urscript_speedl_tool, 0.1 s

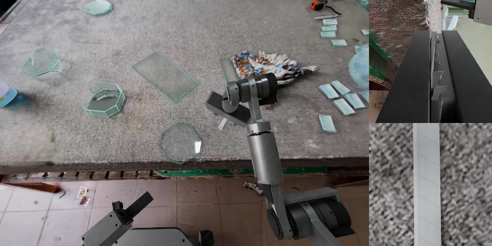R 172 554 335, 21 91 35, 84 1 -54, 72. L -106 553 44, 73 10 67, 7 -99 7, 0. Camera 580, 1 88 48, 100 -1 0

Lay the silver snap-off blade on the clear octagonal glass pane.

speedl(in_tool([-0.002, -0.005, 0.002, 0.00, 0.00, 0.00]), a=5) # right
rq_move(57) # right
speedl(in_tool([0.000, 0.000, 0.000, 0.00, 0.00, 0.00]), a=5) # left
rq_move(255) # left
